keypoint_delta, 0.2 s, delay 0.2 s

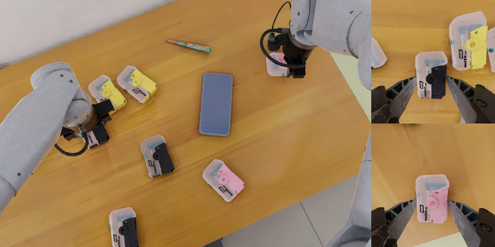R 257 966 424, 0 100 0, 0 0 100, 58. L -221 965 250, 0 100 -1, 89 0 46, 58. Camera 987, 0 96 27, 100 0 0

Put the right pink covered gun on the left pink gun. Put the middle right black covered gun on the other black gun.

R494448490500500542501500461 L504449489463499482537499520
